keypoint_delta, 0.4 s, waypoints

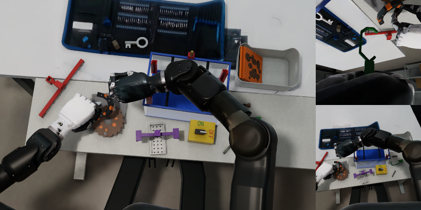R -121 1021 337, -53 69 49, -67 1 -74, 15, tips -33 91 166, -36 132 177, -33 94 115, -52 95 112, -70 99 108. L -183 1200 283, 50 85 16, 48 -42 77, 12, tips 4 94 163, 5 133 174, 14 99 111, 32 102 111, 50 107 111. Camera 1279, 0 97 25, 100 0 0

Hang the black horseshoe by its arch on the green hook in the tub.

R500500500490500489510499511t500499500i500500500 L489509476536444537564439553i500500500
